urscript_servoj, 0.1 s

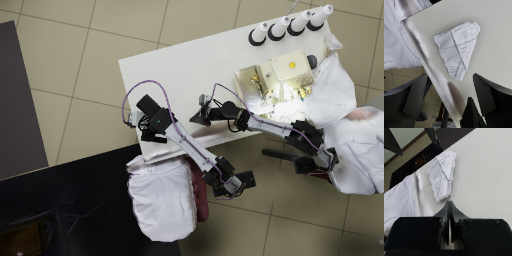R joints 49 138 89 36 -27 21, 346 324 72, 22 96 -19, 85 -29 -45, 0. L joints 32 121 114 -72 -21 -35, 336 466 132, -4 39 -92, 93 -32 -17, 84. Camera 263 350 1072, 5 -2 -100, -26 -97 0
servoj([0.8518, 2.4008, 1.5596, 0.6214, -0.4774, 0.3701]) # right
rq_move(255) # right
servoj([0.5554, 2.1044, 1.9866, -1.2651, -0.3611, -0.6183]) # left
rq_move(8) # left

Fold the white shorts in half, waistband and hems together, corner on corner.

servoj([0.5531, 2.0390, 1.9974, -1.2099, -0.3553, -0.6034]) # left
rq_move(7) # left
